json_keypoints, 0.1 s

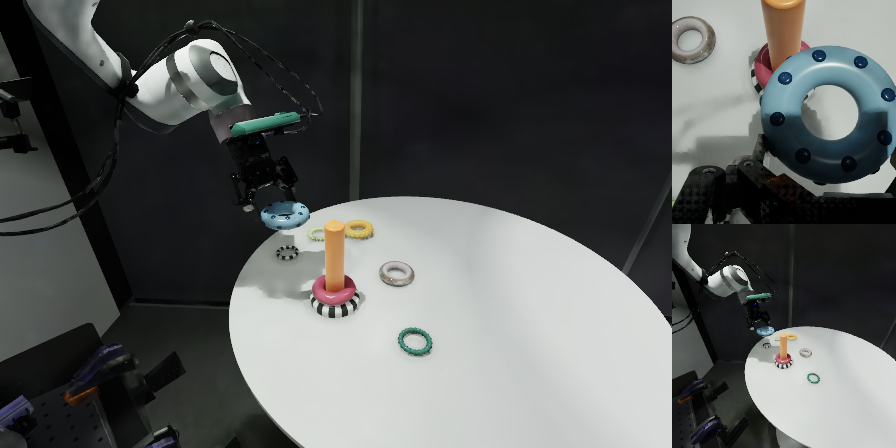R 538 57 185, 3 -50 -87, -100 -7 0, 86. Camera 193 -485 512, 60 64 -49, 72 -69 -2
{"arm": {"points": [534.4, 117.2, 288.5, 591.0, 60.7, 184.5, 485.1, 53.5, 184.9]}}

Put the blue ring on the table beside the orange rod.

{"arm": {"points": [530.2, 128.0, 257.3, 581.9, 71.0, 153.4, 486.0, 64.7, 153.6]}}
